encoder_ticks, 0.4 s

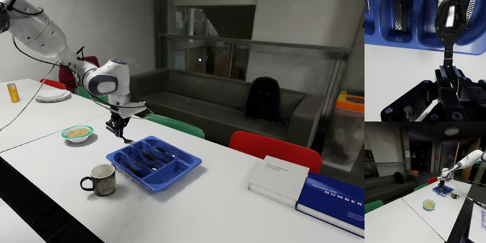R joints -17 25 9 -112 7 137 -103, 614 -71 125, 2 14 -99, -100 2 -1, 12. Camera -8 -841 624, 76 51 -41, 57 -82 2
1854,2336,2147,775,2133,3611,874,12

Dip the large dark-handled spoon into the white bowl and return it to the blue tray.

1842,2340,2107,807,2079,3578,874,0
